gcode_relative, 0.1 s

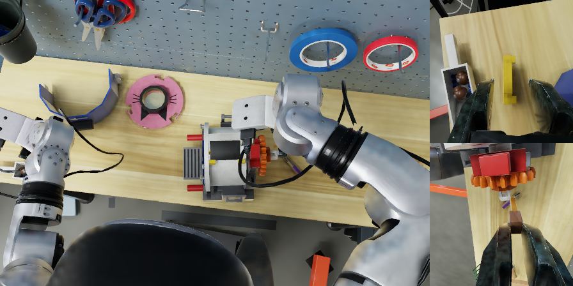R 279 -116 179, -10 -4 -99, 99 6 -10, 9. L 239 363 77, 12 62 -77, 98 -18 1, 32. Camera 105 -19 811, 23 3 -97, 14 -99 0

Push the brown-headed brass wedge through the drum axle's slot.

T1 G91 G1 X-0.7 Y0.1 Z-0.6 A-1.1 B0.1 C1.3 S0.0
T2 G91 G1 X0.0 Y0.0 Z0.0 A0.0 B0.0 C0.0 S31.9
